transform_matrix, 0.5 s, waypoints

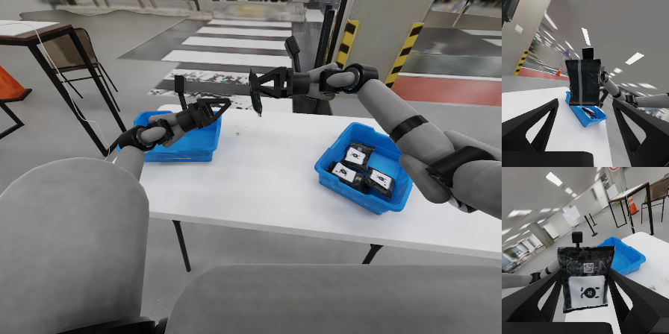R 602 42 263, 5 100 -5, 86 -6 -50, 70. L 570 124 226, 27 -92 30, -86 -8 50, 89. Base. Camera 63 59 501, 70 0 -72, 0 -100 1
right matrix: 0.505 0.862 0.048 0.602 0.015 -0.064 0.998 0.042 0.863 -0.504 -0.046 0.263; gripper: 0.070
left matrix: 0.433 -0.862 0.266 0.570 0.393 -0.085 -0.916 0.124 0.811 0.501 0.302 0.226; gripper: 0.089
base: 0.000 0.000 0.000

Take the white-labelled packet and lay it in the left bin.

right matrix: 0.498 0.866 0.050 0.605 -0.060 -0.023 0.998 0.057 0.865 -0.500 0.041 0.269; gripper: 0.059
left matrix: 0.433 -0.870 0.237 0.571 0.425 -0.034 -0.905 0.117 0.795 0.493 0.355 0.225
